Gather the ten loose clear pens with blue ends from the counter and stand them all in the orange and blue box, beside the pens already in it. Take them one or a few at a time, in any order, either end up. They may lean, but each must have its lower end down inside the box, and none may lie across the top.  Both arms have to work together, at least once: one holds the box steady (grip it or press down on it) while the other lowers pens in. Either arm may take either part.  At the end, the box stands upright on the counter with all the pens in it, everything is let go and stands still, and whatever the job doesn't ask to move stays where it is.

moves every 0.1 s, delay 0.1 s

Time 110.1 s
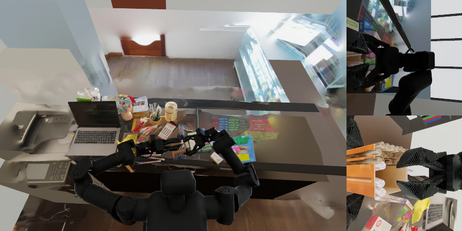C556 R512785368417552480478502598072e607775312 L515763369596514523523498403018e381742306

L495501498498501507500
L489501498497502515500
L486491500500503518500
L487489500500503518500
L487490500500503518500
L487490501500503518500
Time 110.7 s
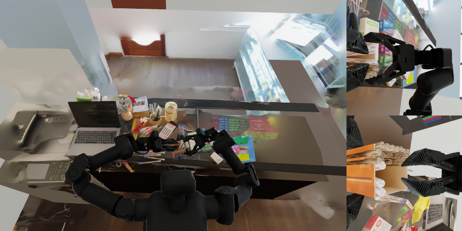C556 R512785368417552480478502598072e607775312 L509766367589542517519498402018e381733308

L487490501500502518500
L488490501500502517500
L493491502501502510500
L494492502500501509500
L491497500499501512500
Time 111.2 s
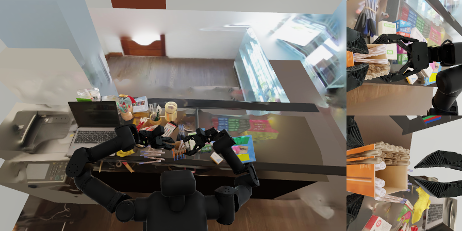C556 R512785368417552480478502598072e607775312 L503764366575565512516501401018e387722314

L493494500500502511500
L493493501499502510500
L493494501499501510500
L494494502500501510500
L496495500500501508500
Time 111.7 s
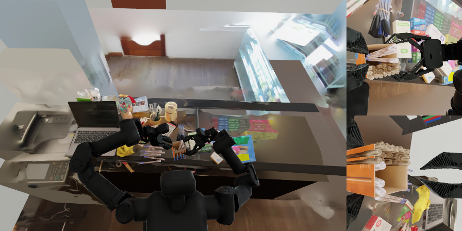C556 R512785368417552480478502598072e607775312 L499763366561579508512501401018e394713319

L494492501499502512500
L491489500498503516500
L492485502499503518500
L492486501499502518500
L496490501500501511500
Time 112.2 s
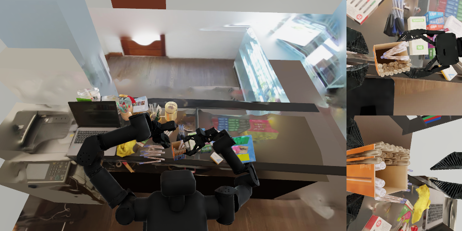C556 R512785368417552480478502598072e607775312 L494760365539592502508499400018e405701324

L500495502501500503500e508486496
L499499502e501493496
L499498501
L500498501
hold
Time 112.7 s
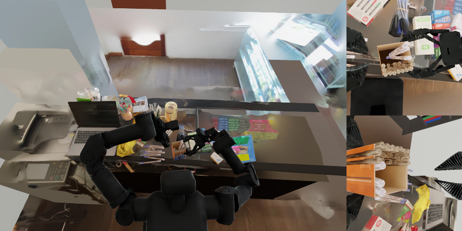C556 R512785368417552480478502598072e607775312 L494758365533594503507500400018e411696324

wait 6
L495526506499500505500e507506508
L483582515497500516500e520522525
L471627512495503524500e530537538
L472612498494504521500e526536531
L486556491495503510500e512520515
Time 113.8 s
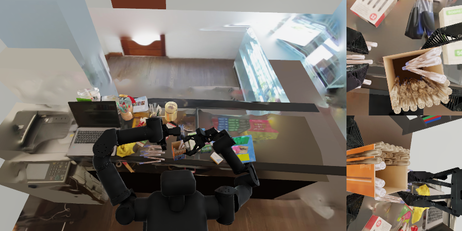C556 R512785368417552480478502598072e607775312 L486790371512599501506500400018e417702332

L497514496498501502500
hold
hold
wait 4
L500505500
L500509500
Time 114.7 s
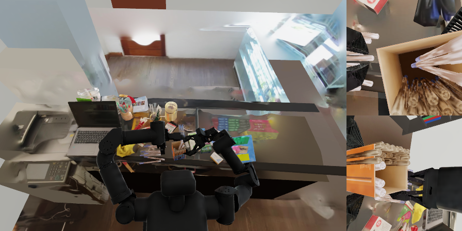C556 R512785368417552480478502598072e607775312 L484799370507600498504498400018e420707335

L500510500
L500509499e504497500
L500509500e504496500
L498507502
L499506501
